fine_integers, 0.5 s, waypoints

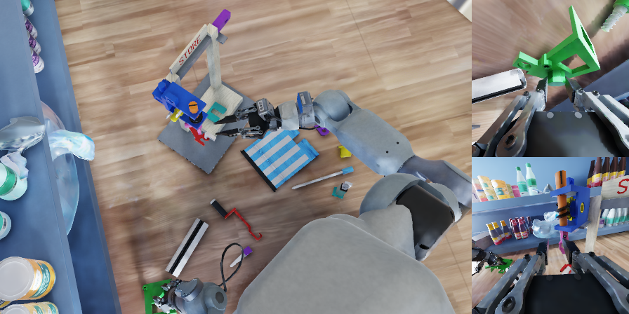R 423 -213 312, 60 79 -8, 79 -61 -7, 28. L 269 211 49, 43 31 -85, -14 95 27, 32. Camera 116 44 1433, 19 -20 -96, -72 -69 0
42330,-21299,31172,-17531,-7917,-15659,2843,26878,21067,4853,-1033,26382,4174,3192

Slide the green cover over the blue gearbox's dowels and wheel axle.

34150,-14159,40092,-18373,-6197,-12771,2915,28077,18852,12232,-4206,26533,799,0
